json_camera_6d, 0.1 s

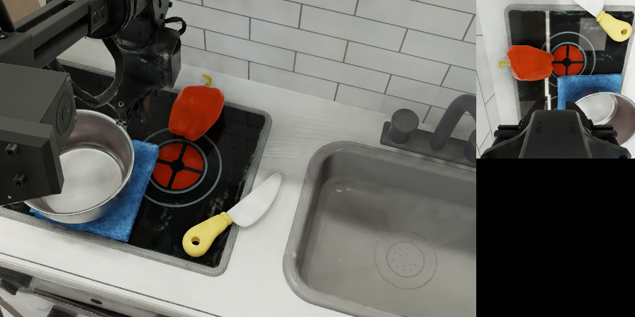R -92 -57 660, -5 48 88, -28 83 -48, 26. Camera 648, 0 -45 -89
{"arm": {"position": [-0.092, -0.057, 0.660], "rotation": [0.959, 0.271, -0.089, -0.280, 0.834, -0.475], "gripper": 0.026}}

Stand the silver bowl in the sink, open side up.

{"arm": {"position": [-0.112, -0.042, 0.658], "rotation": [0.819, 0.523, -0.236, -0.568, 0.683, -0.460], "gripper": 0.025}}
